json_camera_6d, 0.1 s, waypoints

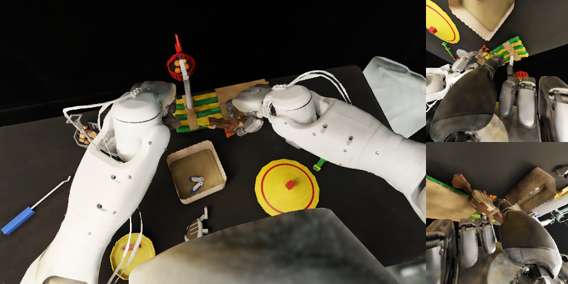R 63 -49 816, -19 45 87, 25 88 -39, 27, tips -54 -72 200, -51 -109 200, -28 -75 100, -8 -78 94, 10 -86 82. L -91 -64 713, 13 32 94, -32 -88 34, 15, tips -44 84 192, -43 106 192, -26 77 97, -6 80 93, 13 86 84. Camera 788, 0 -42 -91
{"right": {"position": [0.063, -0.049, 0.816], "rotation": [0.947, -0.146, 0.285, 0.255, 0.883, -0.394], "gripper": 0.027, "thumb": [-0.054, -0.072, 0.200], "index": [-0.051, -0.109, 0.200], "middle": [-0.028, -0.075, 0.100], "ring": [-0.008, -0.078, 0.094], "little": [0.010, -0.086, 0.082]}, "left": {"position": [-0.091, -0.064, 0.713], "rotation": [-0.938, 0.347, 0.007, -0.323, -0.881, 0.345], "gripper": 0.015, "thumb": [-0.044, 0.084, 0.192], "index": [-0.043, 0.106, 0.192], "middle": [-0.026, 0.077, 0.097], "ring": [-0.006, 0.080, 0.093], "little": [0.013, 0.086, 0.084]}}

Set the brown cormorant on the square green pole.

{"right": {"position": [0.076, -0.047, 0.799], "rotation": [0.950, -0.137, 0.279, 0.243, 0.887, -0.392], "gripper": 0.000, "thumb": [-0.054, -0.072, 0.200], "index": [-0.051, -0.109, 0.200], "middle": [-0.028, -0.075, 0.100], "ring": [-0.008, -0.078, 0.094], "little": [0.010, -0.086, 0.082]}, "left": {"position": [-0.091, -0.064, 0.713], "rotation": [-0.941, 0.338, 0.010, -0.313, -0.881, 0.354], "gripper": 0.016, "thumb": [-0.043, 0.084, 0.192], "index": [-0.043, 0.105, 0.192], "middle": [-0.026, 0.077, 0.097], "ring": [-0.006, 0.080, 0.093], "little": [0.013, 0.086, 0.084]}}
